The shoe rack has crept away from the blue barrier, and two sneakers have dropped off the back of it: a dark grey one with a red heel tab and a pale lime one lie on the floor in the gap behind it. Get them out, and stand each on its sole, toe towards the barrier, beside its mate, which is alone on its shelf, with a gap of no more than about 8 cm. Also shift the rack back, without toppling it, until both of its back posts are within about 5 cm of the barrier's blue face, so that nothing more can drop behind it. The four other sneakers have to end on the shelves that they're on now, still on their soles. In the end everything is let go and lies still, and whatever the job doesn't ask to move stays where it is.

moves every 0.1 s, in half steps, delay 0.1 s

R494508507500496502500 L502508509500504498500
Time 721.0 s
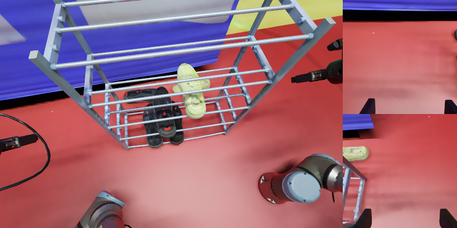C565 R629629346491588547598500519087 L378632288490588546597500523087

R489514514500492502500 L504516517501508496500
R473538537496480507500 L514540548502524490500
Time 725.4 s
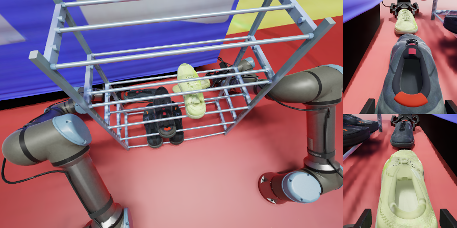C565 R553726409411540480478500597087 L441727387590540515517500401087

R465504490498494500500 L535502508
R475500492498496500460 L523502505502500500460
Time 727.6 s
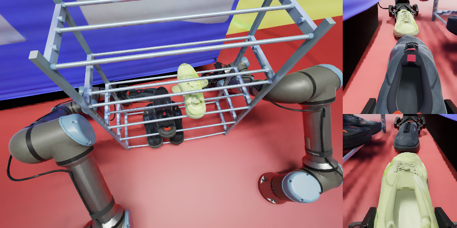C565 R547727407412540476474501597076 L447728389590540515517500401085

L502494490
L502494492500498500490
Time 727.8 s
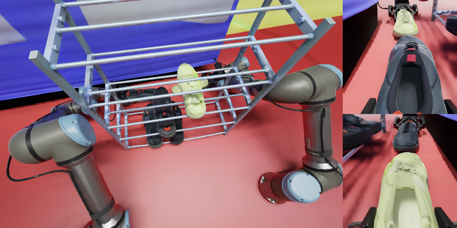C565 R547727407412540476474501597076 L447728388590540515517500401085

L501494496
L499492496
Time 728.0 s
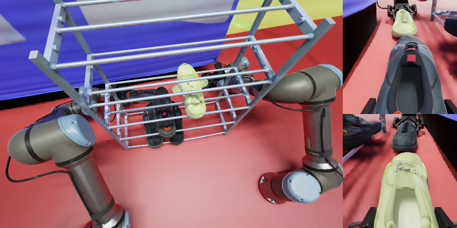C565 R547727407412540476474501597076 L448728387590540515517499401085

L499492496
L497490495
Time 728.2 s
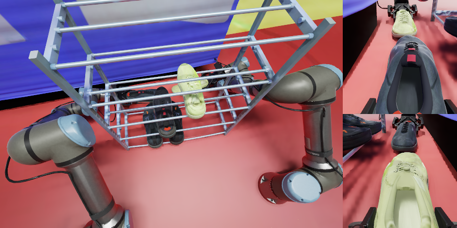C565 R547727407412540476474501597076 L448727386590540516517499402085

L498492498
L497492495
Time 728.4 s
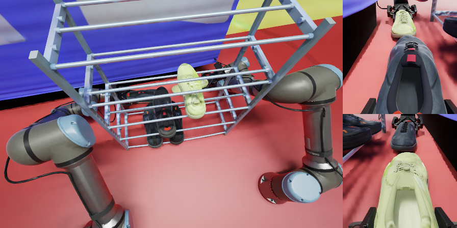C565 R547727407412540476474501597076 L448727386590540516517499402085

L498494498
L498492498
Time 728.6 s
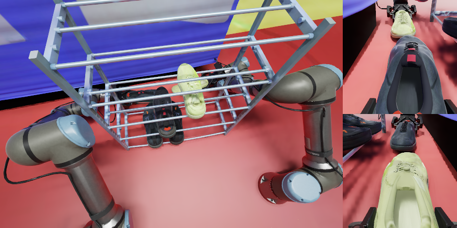C565 R547727407412540476474501597076 L448727385590540516517499402085

L498492498
L498492498502498500490
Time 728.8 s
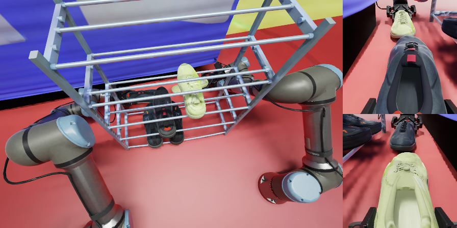C565 R547727407412540476474501597076 L448727385590540516517499402085

L497492497
L497492497
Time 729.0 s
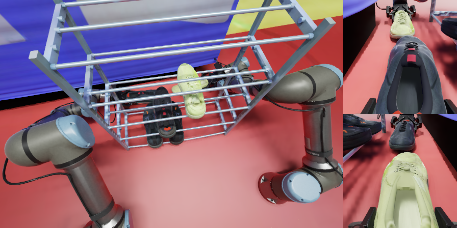C565 R547727407412540476474501597076 L448727385590540516518500402085

L497490497
L499492496
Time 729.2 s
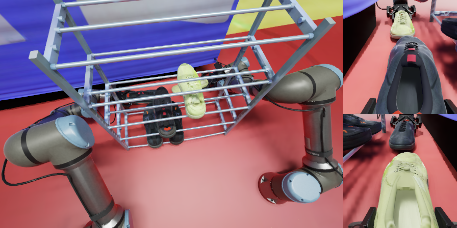C565 R547727407412540476474501597076 L448726384590540517518500402085

L498492498
L498494500
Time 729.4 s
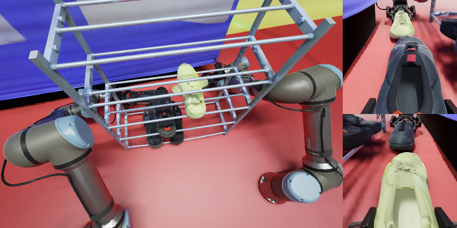C565 R547727407412540476474501597076 L448726384590540516518500402085

L498494502
L498494502
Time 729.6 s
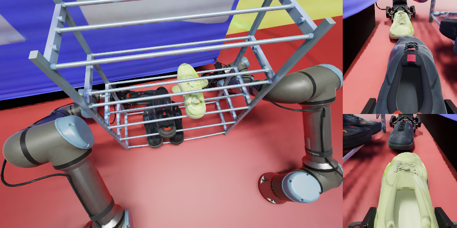C565 R547727407412540476474501597076 L448726383590540516518500402085

L498494502
hold
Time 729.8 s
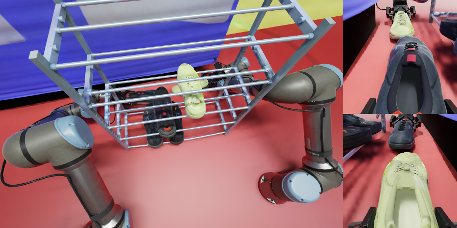C565 R547727407412540476474501597076 L448726384590540517518500402085

hold
hold
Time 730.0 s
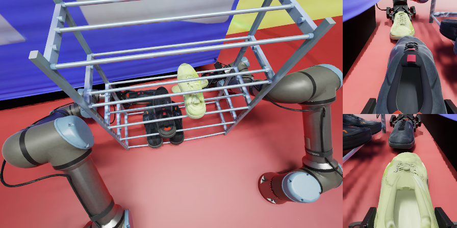C565 R547727407412540476474501597076 L448725384590540517518500402085

hold
R502496498 L498496500
R504494499 L497492497500498500490
R517482498500504500490 L483484492
R527470500500508500490 L474478488
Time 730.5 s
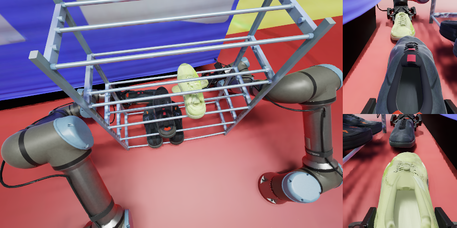C565 R547727407412540476474501597076 L447725384590540517518500402085

R542460503502512500490 L456472484500498500490
R551458510502514500490 L449472480500496500490
